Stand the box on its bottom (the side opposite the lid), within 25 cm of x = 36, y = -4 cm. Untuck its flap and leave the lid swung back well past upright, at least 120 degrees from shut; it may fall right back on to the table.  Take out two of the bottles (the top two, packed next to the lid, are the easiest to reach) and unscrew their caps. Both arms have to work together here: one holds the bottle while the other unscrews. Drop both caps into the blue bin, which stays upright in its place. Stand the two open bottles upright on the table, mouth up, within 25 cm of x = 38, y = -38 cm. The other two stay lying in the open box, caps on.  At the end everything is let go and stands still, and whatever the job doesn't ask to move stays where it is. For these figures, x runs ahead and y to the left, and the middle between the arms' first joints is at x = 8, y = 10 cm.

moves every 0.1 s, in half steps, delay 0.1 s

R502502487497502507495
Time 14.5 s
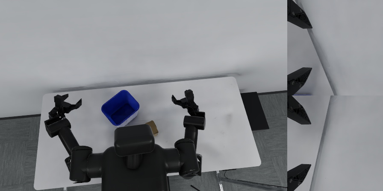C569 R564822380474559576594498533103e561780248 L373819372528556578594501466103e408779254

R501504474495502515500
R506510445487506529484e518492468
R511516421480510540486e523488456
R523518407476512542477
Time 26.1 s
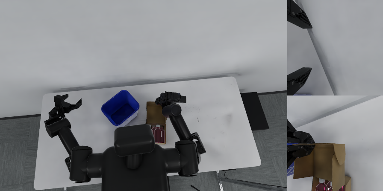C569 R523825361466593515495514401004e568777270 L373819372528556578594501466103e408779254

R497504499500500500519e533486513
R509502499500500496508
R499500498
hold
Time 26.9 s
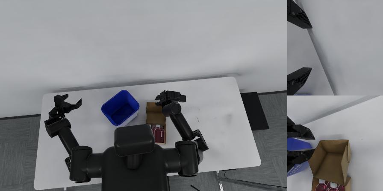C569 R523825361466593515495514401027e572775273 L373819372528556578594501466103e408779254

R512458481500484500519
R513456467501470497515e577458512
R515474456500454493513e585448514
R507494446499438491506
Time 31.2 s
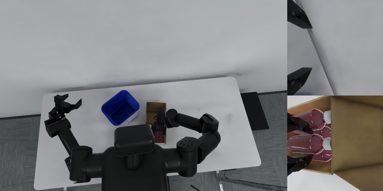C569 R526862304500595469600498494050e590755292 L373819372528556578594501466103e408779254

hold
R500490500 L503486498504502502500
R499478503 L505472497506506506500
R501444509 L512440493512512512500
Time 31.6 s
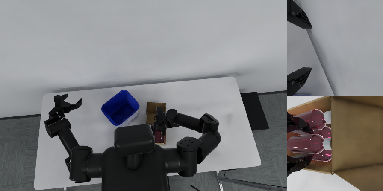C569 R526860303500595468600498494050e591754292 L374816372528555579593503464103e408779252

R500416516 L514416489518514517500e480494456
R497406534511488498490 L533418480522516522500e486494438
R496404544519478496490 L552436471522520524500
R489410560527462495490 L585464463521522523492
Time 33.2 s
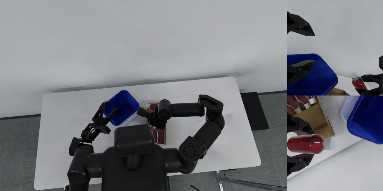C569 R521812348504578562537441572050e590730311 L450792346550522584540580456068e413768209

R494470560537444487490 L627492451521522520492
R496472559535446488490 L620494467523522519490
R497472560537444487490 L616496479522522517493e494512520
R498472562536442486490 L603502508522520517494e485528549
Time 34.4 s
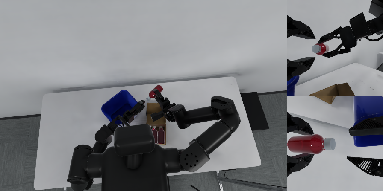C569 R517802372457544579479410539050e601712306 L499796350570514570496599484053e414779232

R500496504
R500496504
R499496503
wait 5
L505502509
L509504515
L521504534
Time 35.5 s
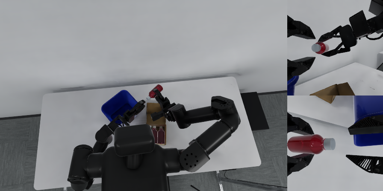C569 R517802373457544579479410539050e601712306 L500797351570514570496599484053e414779233

L529508548e508512556
L531504544502500499493e505510558
L531500533502502499493
L522500522500502500493
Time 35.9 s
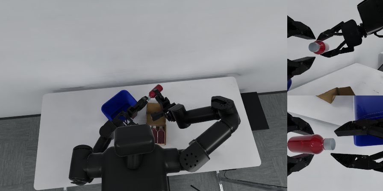C569 R517802373457544579479410539050e601712306 L506799359570514570496599484048e416781241

L514498515
L507498508500500500460
L504498502500500500460e483498515
L503500501500500500466e481496511
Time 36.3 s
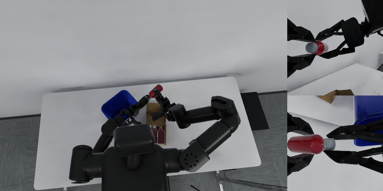C569 R518802373457544579479410539050e601712306 L507799361570514570496599484032e417782245

L502500499500502500472
L502498499500500500472
L502498499500500500472
L502500499489498490490
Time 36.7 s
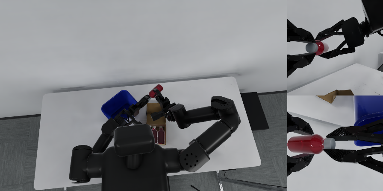C569 R518802373457544579479410539050e601712306 L507799361570514570496599484029e416781246

L500500500480496479490
L499498498457492456490
L499498498440488438490
L499498498434486433490e524502478
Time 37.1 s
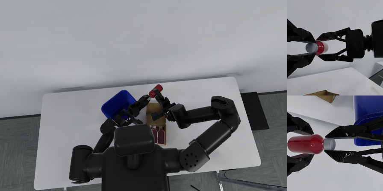C569 R517801373457544579479410538050e601712306 L507799361570514569525586456029e420782243

L501498497430484430490e520500479
R502504499 L500500496430486430490
R502504499 L498498497431486427490
R502504499 L495496496431484427490e544496469
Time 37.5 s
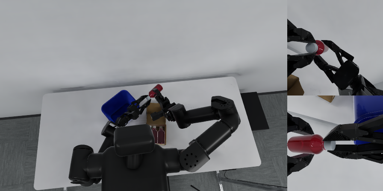C569 R517801373457543579479410538050e601712306 L507799361571514569561537430029e426782238

L493496497429484428490e537494473
L492496495436486436490
L489494497440486438490
L488494496463490462490e493498492
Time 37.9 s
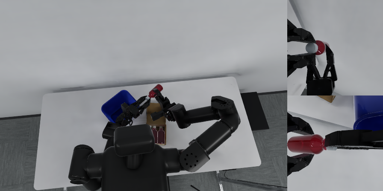C569 R517801373457544579479410538050e601712306 L507799359571513569569466436029e435781233

L486494497487496487490e471502499
L490496499
L495496503
L496496505
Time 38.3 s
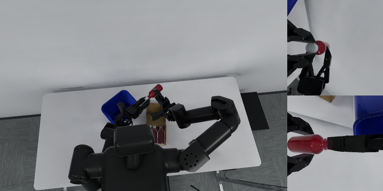C569 R517801373457543579479410538050e601712306 L506799358571513570565450443029e434781232

L495498503
L495496503
L496496505
L498498504
L498498504
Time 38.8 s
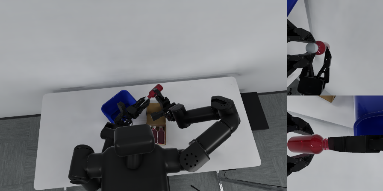C569 R518801373457543579479410538050e601712306 L505799358571513570565450443029e434781232

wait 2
R506502506 L493498497
R512502512 L488496491
R531504521500504504490 L473494479498500504490e448496487
R547498535503508510490 L467504464495502508490e426492482
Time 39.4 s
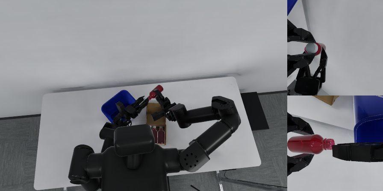C569 R520803373456545578481411540050e603713304 L501796358569513572567451445029e429781231

R569504514506528529490 L443510464491506528490
R578510486506544548490 L425514473484506543490
R581528463501548553490 L407498486487504548490
R580526466503548552490 L408494490488504549490e429494549
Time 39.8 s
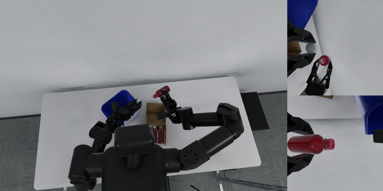C569 R532805373465532588513409539050e607719296 L489799353565534568576462447029e417779232

R579526464503548552490e513552455 L409494492489504548490e441494561
R582526465503548552490e507550458 L408498495489504548490
R582528462501548553490 L418512491489504539490
R582528462503548552490 L424520490492504533490
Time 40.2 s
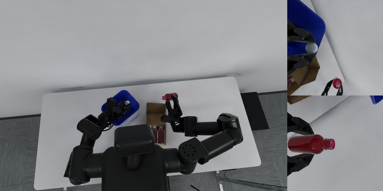C569 R551810364492520598564426521050e609730288 L467800351548563561584487448029e405778243

R579532464504546549490 L433540482491502528490
R577536465504542549490 L443550478493502523490
R578544467505540546490e489552467 L462544476493502516490e454478493
R579552469502540543490e486556462 L477538477492502510490e464480494
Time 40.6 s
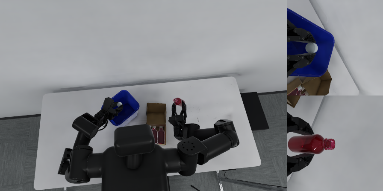C569 R567817358516519597590456494050e606740284 L455806349537572559585499448029e398775246

R581568468501536537490 L488526484494502506490
R579576471502532534490 L497518488
R580584473502528531490 L504514488496502500524
R577588477502526527490e460568454 L504514491496502500524
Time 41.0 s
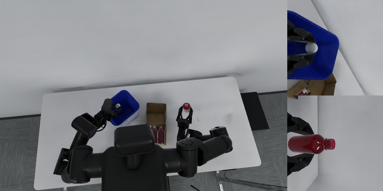C569 R584832351533525591594483471050e601752277 L453808348535573559585501448031e394773246

R577590477503524524490e455570448 L504514491497502499520e484490500
R581590472502526527490 L504512491497502499509e481488500
R555586479500518516490 L498512492
R526578489501510506490 L501506495
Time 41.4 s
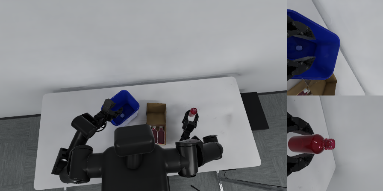C569 R597849348541531586591498458050e592763270 L454809347535574558585501447051e393772246

R508558498
R503538498
R505520501 Le481488507
R504510502 Le477486509
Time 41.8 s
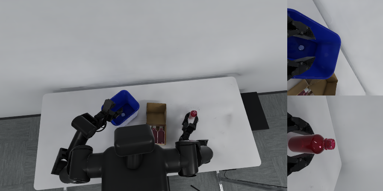C569 R599861346542532585590500455050e580773266 L454810347536574557585500447052e392772246

R505502504 L497500502
R505498504e497504490
R505498504e498502492
R512498500
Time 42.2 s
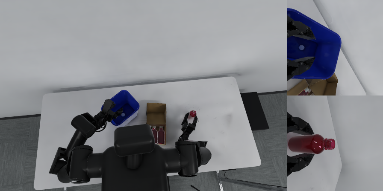C569 R599862346542532585590500455050e578774264 L454810347536574557585500447052e390771246

R504496502
R502496503
R501498506
R503498505
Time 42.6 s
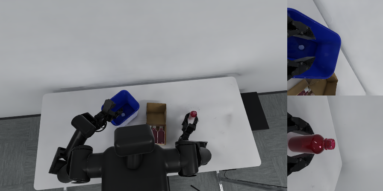C569 R599862346543532585589500455050e578774264 L454810347536574557585500447052e390771246

R502498503
hold
hold
R500498500500500500532
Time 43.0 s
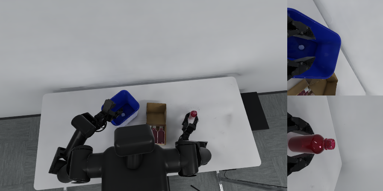C569 R599861347543531585589500455050e578774264 L454810347536574557585500447052e390770247

R499500498500500500532
R490492480500500500527
R481486460500500500512
R469472441495496503500
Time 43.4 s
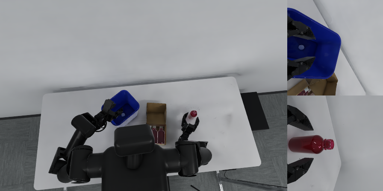C569 R597859344543531585589500454080e583771264 L454810347536574557585500447052e390770247

R462458429491494505500
R466418455480488514500
R466394483470484520500e650344512
R484408500479488515500e607376503
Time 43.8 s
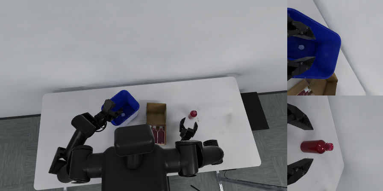C569 R590850334536542583591501460080e597760264 L454810347536574557585500447052e390770247

R458412493475484520500e585370498
R432416485464480526500
R403436479458476530487
R377462474456474531487
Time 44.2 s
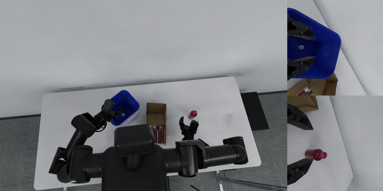C569 R580835331517565574596507471079e614733265 L454810347536574557585500447052e390770247

R360476472457472533481
R355480475457472533487
R356480477456472531482
R356478482457472533487
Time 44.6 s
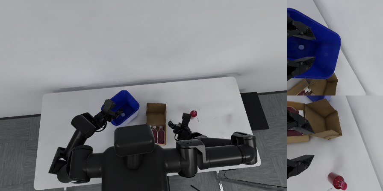C569 R547833320483590539596524486057e617722268 L454810347536574557585500447052e390770247

R366490490465474531484
R373504495467476527489
R406540503480486517492
R434566519495494508500e458586530
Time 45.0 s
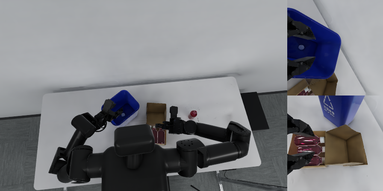C569 R524834317462592514592539493042e614729275 L454810347536574557585500447052e390770247

R462564502e468568512
R477548493
R493526497
R498510497
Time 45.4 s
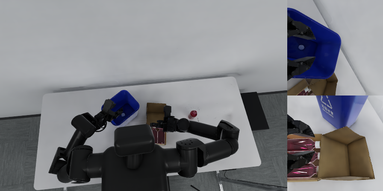C569 R517845319460591512591541494040e608740279 L454810347536574557585500447052e390770247

R500502496
R501502495
R501502495
R500502496
hold
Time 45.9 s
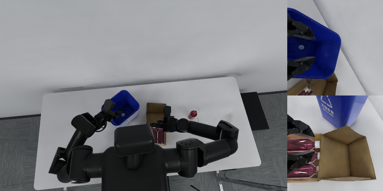C569 R517845319460591512591541493040e608741279 L454810347536574557585500447052e390770247

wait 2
R496510498
R492518498500498500500
R485536495
R479548496500496500500
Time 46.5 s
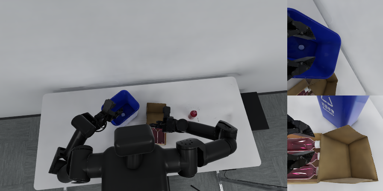C569 R515848319460591512591540494040e606743280 L454810347536574557585500447052e390770247

R478552495
R479546501
R483542503
R484538505
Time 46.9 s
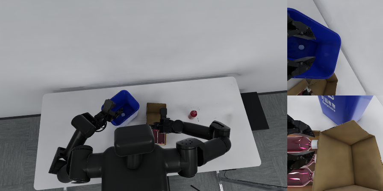C569 R511858319460591511591541496040e601749282 L454810347536574557585500447052e390770247

R489528502
R494518501
R496508500498500501460
R496504500498500501460
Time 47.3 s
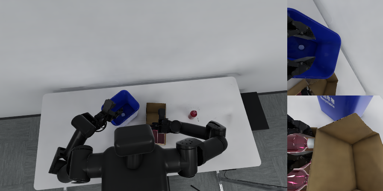C569 R509863319460591511591540495029e598753283 L454810347536574557585500447052e390770247

R498500501500500500472
R498500501500500500472
R498500501500500500472
hold
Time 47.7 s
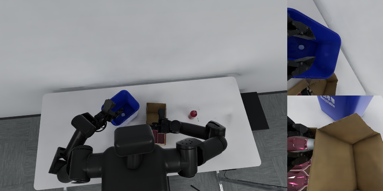C569 R509863319460591510591540495029e598752283 L454810347536574557585500447052e390770247

R501490502
R505480504
R512460509
R517446513
R538462512499500479490
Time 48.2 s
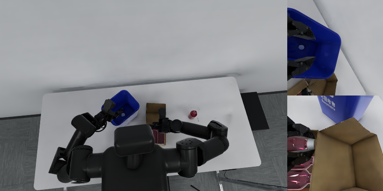C569 R510858319460591510591540495029e600751283 L454810347536574557585500447052e390770247

R556484508498502462490
R556496504499502456490
R558506503499500452490
R535514500497500467490
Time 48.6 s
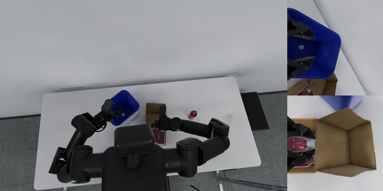C569 R523855320489599508599512493029e600749285 L454810347536574557585500447052e390770247

R515520502500500484490
R511520503500500493490e488516496
R504514500e493512492
R503508501
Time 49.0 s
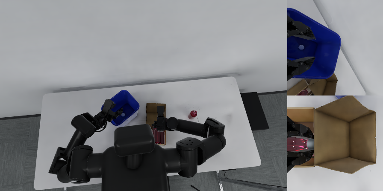C569 R527859320500600508600500494029e596753286 L454810347536574557585500447052e390770247

hold
hold
hold
R500502500500500500534
R500502500500500500534
